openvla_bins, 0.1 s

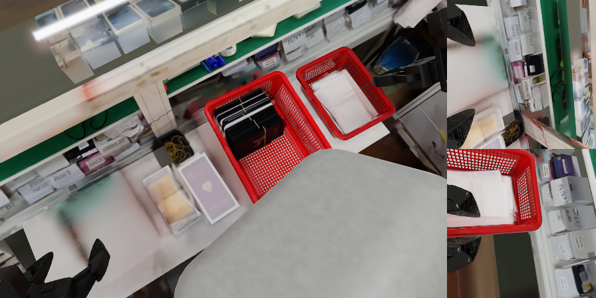R 421 -192 881, -36 -10 93, 87 -39 30, 28. L -297 192 653, -13 -45 88, 96 -27 1, 91. Camera 889, 0 -29 -96

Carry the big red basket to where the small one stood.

123 126 123 131 127 128 78 134 124 135 118 133 123 216
